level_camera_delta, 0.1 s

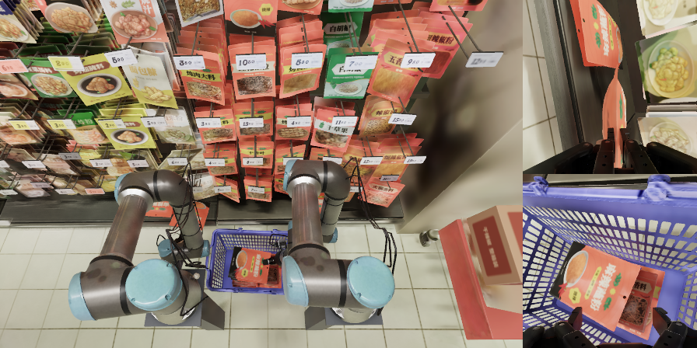R 33 1612 407, -36 92 14, 91 31 26, 87. L -421 1556 577, 3 43 90, 17 -89 42, 10. Camera 1857, -1 87 50, 100 2 0

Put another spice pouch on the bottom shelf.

R512527481477522491501 L499553523523490485490
